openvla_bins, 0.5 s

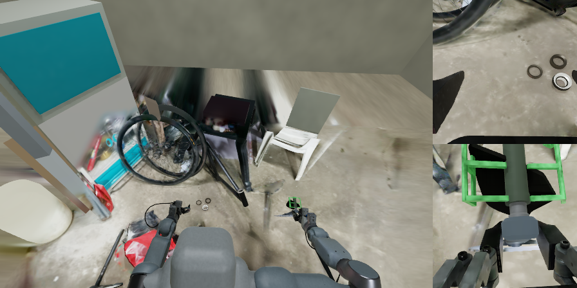R 547 467 1316, -1 -11 99, 100 3 1, 32. L -244 435 1391, 14 -17 98, 98 16 -12, 101. Camera 1555, 3 -68 -73

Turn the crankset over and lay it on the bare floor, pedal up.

128 138 130 129 128 128 0 128 128 128 128 128 128 255
